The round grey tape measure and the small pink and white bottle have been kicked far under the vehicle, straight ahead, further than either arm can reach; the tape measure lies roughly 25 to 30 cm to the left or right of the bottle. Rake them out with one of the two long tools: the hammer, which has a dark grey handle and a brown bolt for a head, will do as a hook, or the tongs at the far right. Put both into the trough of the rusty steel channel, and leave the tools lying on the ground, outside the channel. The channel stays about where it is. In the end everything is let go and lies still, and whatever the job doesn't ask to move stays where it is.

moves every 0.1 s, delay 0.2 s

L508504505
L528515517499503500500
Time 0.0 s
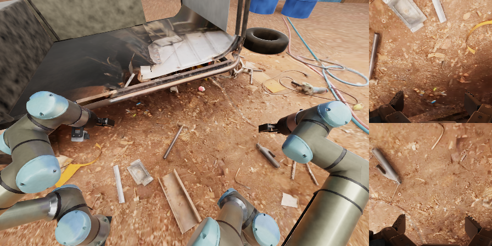C550 R603644360497588547400497499088 L407641362498587548400498500088

L556532533498506501500
L579551544496509501500
L590567546496510501500
L589577542495510501500
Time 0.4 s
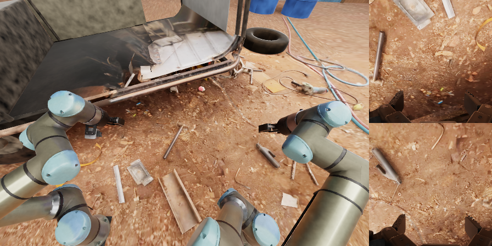C550 R603644360497588547400497499088 L423651372501588547400498506088

L580579533496509501500
L563569524496508501500
L540548513498505500500
L517523505
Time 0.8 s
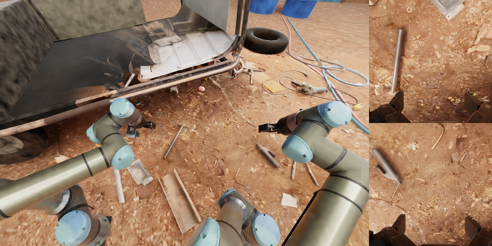C550 R603644360497588547400497499088 L452678386505591542402498518088

L504506500
hold
hold
hold
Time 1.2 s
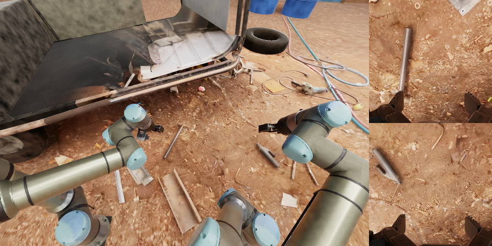C550 R603644360497588547400497499088 L457683387506591541402498520088

hold
L505503504500501500500
L518511514499503500500
L537524529498505500500
L551539542497507500500
L559554550497508500500
L560567553497509500500
L556574552497509500500
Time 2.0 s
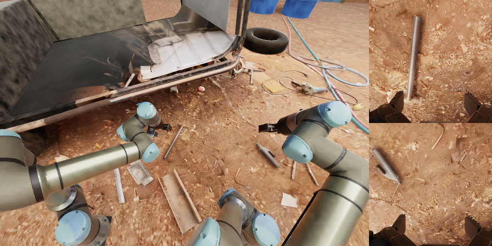C550 R603644360497588547400497499088 L470693398509592538404499526088

L547574546498508500500
L534564536498507500500
L520544522499504500500
L508521510
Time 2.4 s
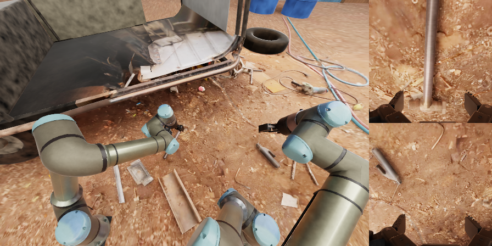C550 R603644360497588547400497499088 L489718416513593534407500536088

L502506503
L500501501
hold
L499502500
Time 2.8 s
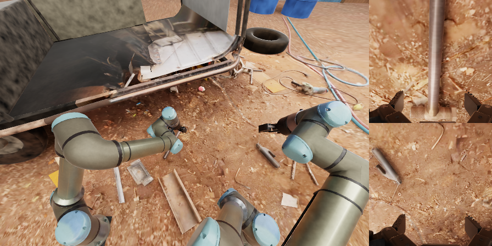C550 R603644360497588547400497499088 L493726420514593533408500539088

L499502500
L499502500
L499502500
hold
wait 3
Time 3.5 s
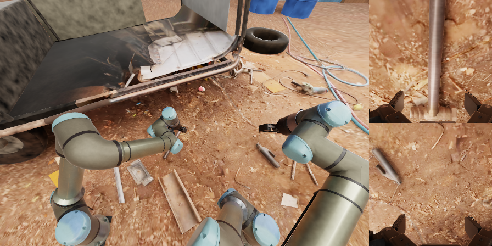C550 R603644360497588547400497499088 L493726420514593533408500539088

L500515502
L501544502
L500556502
L500537500
L500511500
hold
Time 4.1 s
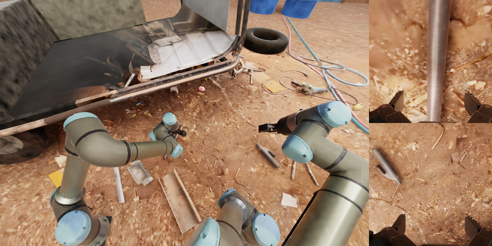C550 R603644360497588547400497499088 L493741421514593533408500539088

hold
hold
L500499500500501500460
L500499500500501500460
L500499500500501500460
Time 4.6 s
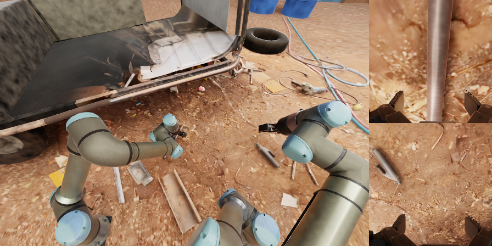C550 R603644360497588547400497499088 L493741421514593533408500539088

L500499500500500500460
L500499500500500500460
L500499500500500500460
L501498500500500500464
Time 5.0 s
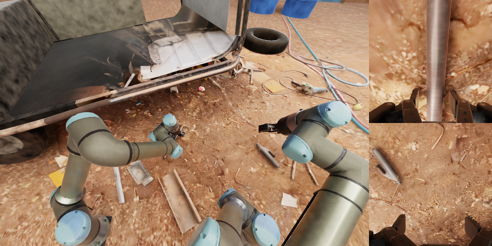C550 R603644360497588547400497499088 L492741421514593533408500540042

L501498500500500500470
L501498500500500500470
L501499500500500500470
hold
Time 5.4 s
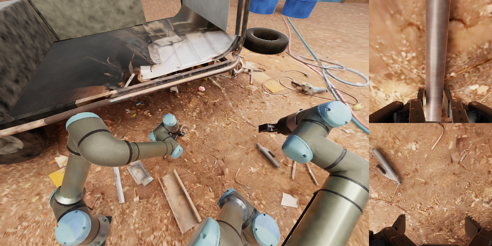C550 R603644360497588547400497499088 L492741421514594533408500540031

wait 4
L501486500
L501462500
L501450501
L501464502
L500488501
L500498501
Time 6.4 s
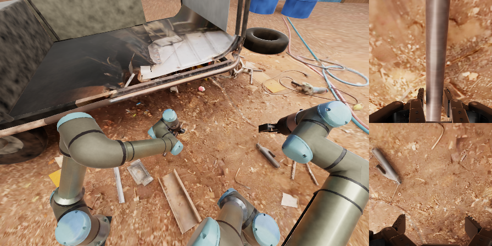C550 R603644360497588547400497499088 L492729420514594533408499540031

L500498501
hold
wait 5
L500499500500499499490
L500499497499497499490
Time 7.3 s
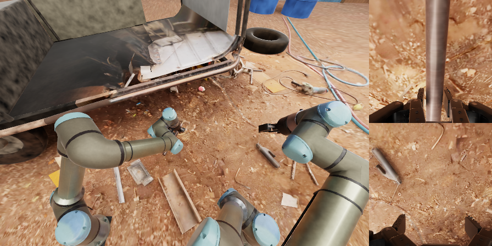C550 R603644360497588547400497499088 L493728420514593533408500540031

L499498493498494498490
L499498489496491497490
L499496485495489495490
L499495482494486495490
L498494478493484494490
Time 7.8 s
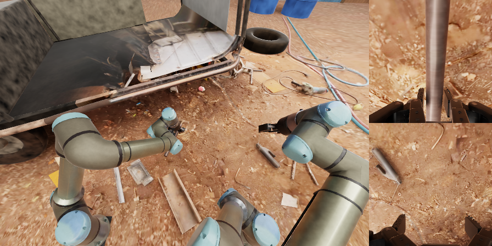C550 R603644360497588547400497499088 L492727418514594531405504532031

L498494476492481494490
L497494474491479494490
L497493472490477494490
L496492470489476494490
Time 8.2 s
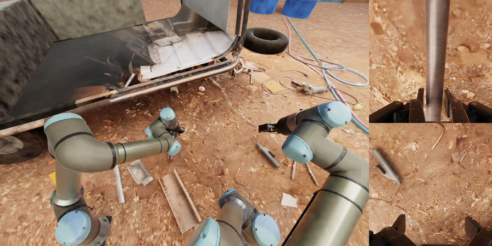C550 R603644360497588547400497499088 L492725411516595526401513511031

L495492469489475494490
L494492468489474494490
L494492467489473495490
L493492466488473495490
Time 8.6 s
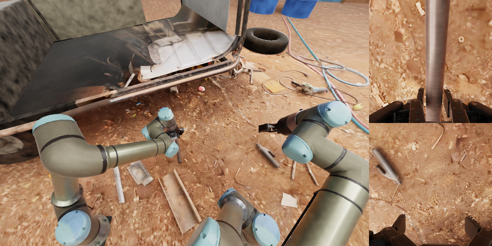C550 R603644360497588547400497499088 L490722401516597519405520478031

L493492466488473496490
L492493467488473497490
L492494468489473498490
L492494469489474498490
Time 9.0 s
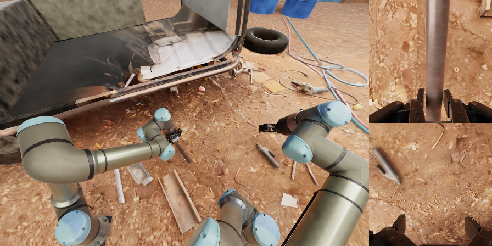C550 R603644360497588547400497499088 L488718387518598510422520441031

L492495469489475499490
L492494471490477499490
L492496473491478500490
L492496476492480500490
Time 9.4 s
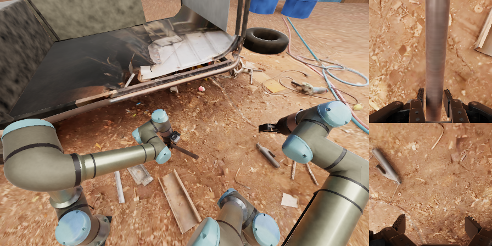C550 R603644360497588547400497499088 L485715377518598502445512417031

L494497479492483501490
L494497481493486501490
L495498485495488501490
L496499488496491500490
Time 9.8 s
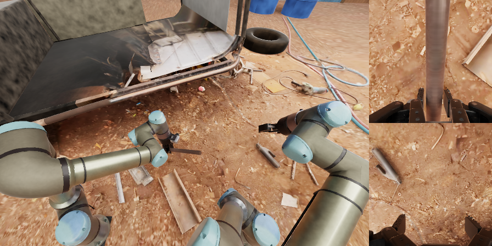C550 R603644360497588547400497499088 L483714369518598497465503406031

L498500493498495500490
L499501496
L499501498
L500501499
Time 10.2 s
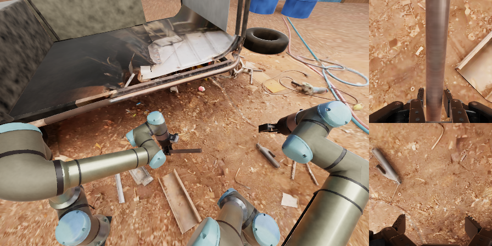C550 R603644360497588547400497499088 L482713366518598496473501404031

L500501499
L500502499
L500502499
L500502499
L499502499
L499502499
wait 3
R494505503500500502500
R478518512501499509500
R453536522501497519500
R428552527501496529500
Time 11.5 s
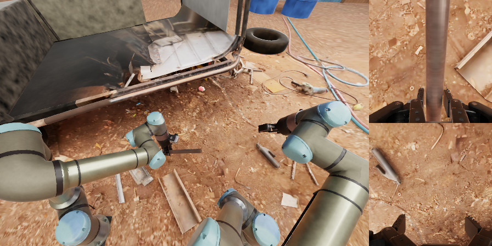C550 R601646361494588547400494499088 L481713366518598495473501404031

R406561523498496536500
R391563513494496540500
R383560499490496542500
R385553484486497541500
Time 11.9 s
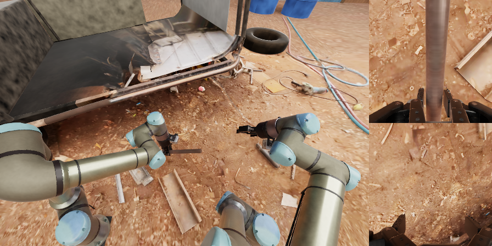C550 R570666369457579544411454495088 L481713366518598495473500404031

R394544473484498538500
R411533467483498532500
R433523469486498525500
R459514477490499515500
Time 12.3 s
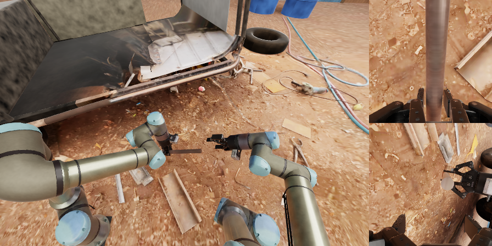C550 R531683361422556529443418506088 L481713366518598495473500404031

R482506489495500507500
R495502497
hold
hold
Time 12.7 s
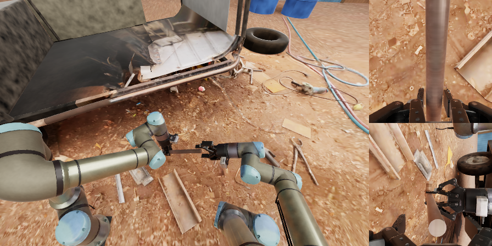C550 R521687355415548523454412513088 L481713366518598495473500404031

hold
hold
R498501501
R495504502500500499500
R490507504499500498500
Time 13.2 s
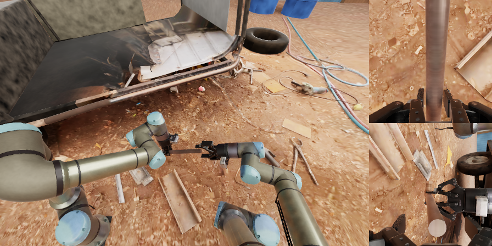C550 R521687355415547523454412513088 L481713366518598495473500404031

R485510505499500497500
R483510505499500497500
R484509504500501497500
R489506502
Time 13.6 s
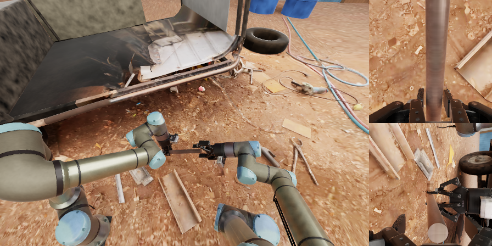C550 R516689357417550523452413513088 L481713366518598495473500404031

R495503501
hold
hold
hold
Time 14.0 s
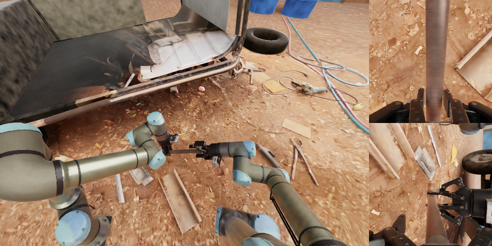C550 R513691357417551524451414514088 L481713366518598495473500404031

hold
R500500500500500500460
R500499500500500500460
R500499500500500500460
R500499500500500500460
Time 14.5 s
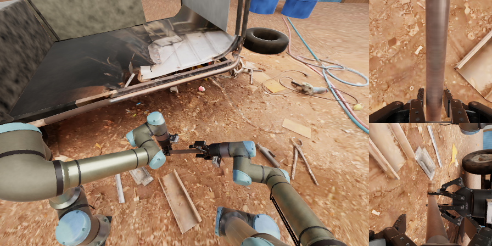C550 R513691357418551524451414514069 L481713366518598495473500404031

R500499501500500500460
R500499501500500500460
R500500501500500500472
R500500500500500500473
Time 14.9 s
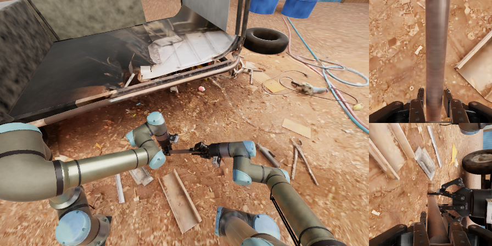C550 R513691357418551524451414514027 L481713366518598495473500404031

R500500500500500500474
R500499500500500500474 L501499500500500500540
L501499500500500500540
L501499500500500500540
